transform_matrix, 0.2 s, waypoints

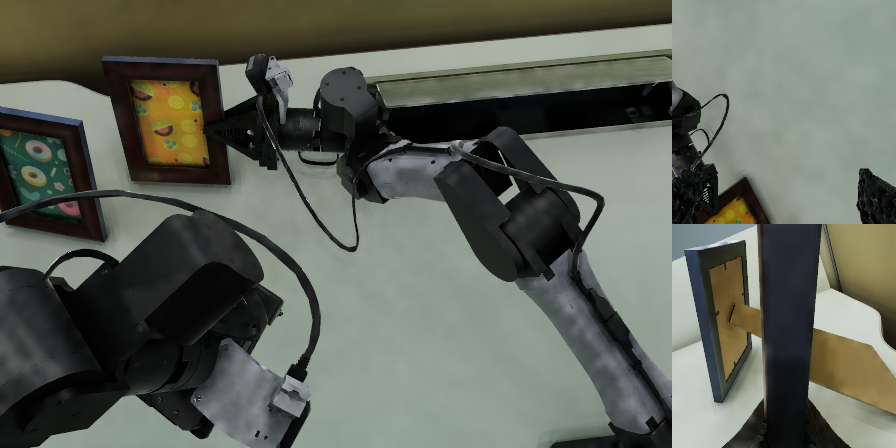R 477 150 94, 17 99 0, 92 -16 -36, 13. L 118 107 291, 22 -37 -90, -70 58 -41, 76. Camera -44 51 855, 43 -5 -90, -12 -99 0
right matrix: 0.351 0.921 0.167 0.477 -0.057 -0.157 0.986 0.150 0.935 -0.356 -0.003 0.094; gripper: 0.013
left matrix: -0.677 -0.702 0.218 0.118 -0.723 0.581 -0.374 0.107 0.136 -0.411 -0.902 0.291; gripper: 0.076

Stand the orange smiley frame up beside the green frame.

right matrix: 0.360 0.917 0.170 0.476 -0.053 -0.162 0.985 0.150 0.931 -0.364 -0.009 0.090; gripper: 0.000
left matrix: -0.681 -0.700 0.214 0.118 -0.720 0.589 -0.367 0.107 0.131 -0.404 -0.906 0.291; gripper: 0.075
